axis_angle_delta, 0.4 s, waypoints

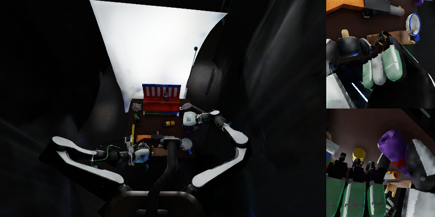R 437 -211 30, -50 13 -86, -27 -96 1, 29, tips 46 98 68, 47 44 73, 21 76 6, 35 74 -11, 48 72 -25. L 274 121 71, 42 15 -89, -3 -98 -18, 36, tips 31 -100 73, 31 -38 76, 20 -73 13, 36 -71 1, 49 -73 -16. Camera -101 -20 1123, 54 0 -84, 0 -100 1

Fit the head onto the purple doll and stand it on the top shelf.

right position: -0.5 5.0 4.5; rotation: 0.24 -0.91 0.33 23.9; gripper: 0.0
left position: 4.4 -3.6 5.1; rotation: -0.41 0.50 0.77 25.1; gripper: 0.0
